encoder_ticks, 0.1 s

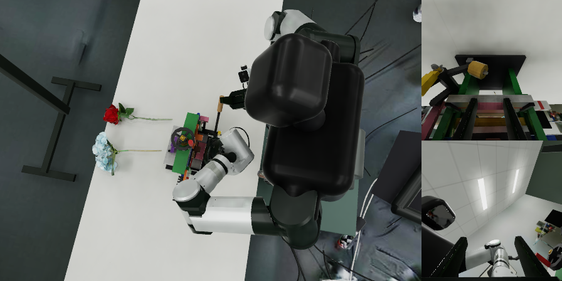R joints -33 -52 93 -111 129 96 108, 194 -107 405, 61 37 70, 73 7 -68, 79. L joints -83 29 -106 -115 -154 -82 -36, 252 34 126, 43 -1 -90, 1 100 0, 41. Camera 198 234 1250, 5 -22 -97, -98 -22 0
1670,1457,3105,781,3516,3136,3273,79,1105,2378,843,742,294,1113,1639,41

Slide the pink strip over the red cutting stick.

1670,1457,3105,781,3516,3136,3273,79,1102,2379,846,746,298,1116,1643,40
